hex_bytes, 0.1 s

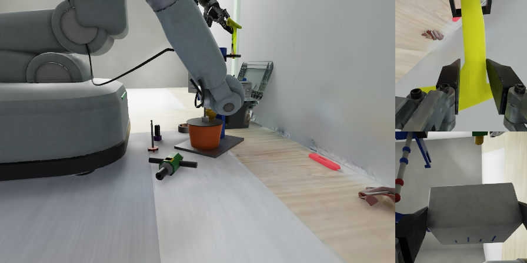R 26 65 879, -14 -3 99, 0 100 3, 83. L 134 -117 1000, 55 73 -40, 63 -4 78, 25. Camera 331, 0 27 96, 100 0 0

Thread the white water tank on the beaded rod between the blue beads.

8008008008008008009508167FA816800800800FF0
